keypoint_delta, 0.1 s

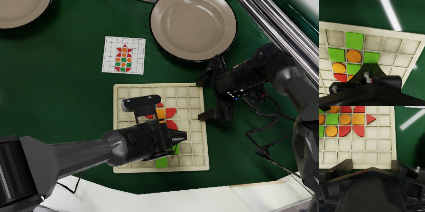R 150 844 351, -51 86 -2, -5 0 100, 76. L 15 843 239, -2 97 26, -99 2 -16, 0. Camera 865, 5 93 36, 100 -5 0

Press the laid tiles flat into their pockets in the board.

R499516497504498497504505488 L507492484509499503509498502
